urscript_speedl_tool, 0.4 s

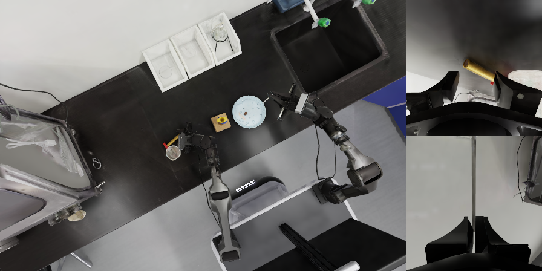R 283 899 251, -91 -1 41, -41 -1 -91, 2. L -133 1210 102, -73 66 18, -7 20 -98, 49. Camera 1237, 0 100 9, 100 0 0

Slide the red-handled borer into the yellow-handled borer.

speedl(in_tool([0.000, 0.000, 0.000, 0.00, 0.00, 0.00]), a=5) # right
rq_move(255) # right
speedl(in_tool([0.008, 0.000, 0.010, 0.00, 0.00, 0.00]), a=5) # left
rq_move(119) # left
